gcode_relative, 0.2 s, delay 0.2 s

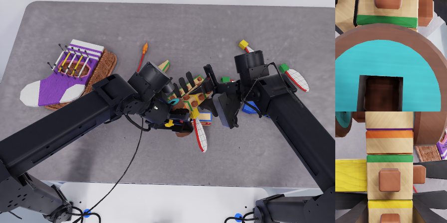R 303 -81 193, 14 78 -61, 58 44 69, 31. L 212 -49 189, -13 -67 -73, -32 -67 67, 51. Camera -12 -14 824, 39 1 -92, 3 -100 0

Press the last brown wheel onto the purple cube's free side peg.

T1 G91 G1 X0.0 Y0.2 Z0.5 A-0.1 B0.2 C-0.2 S15.5
T2 G91 G1 X0.0 Y0.0 Z0.0 A0.0 B0.0 C0.0 S36.0
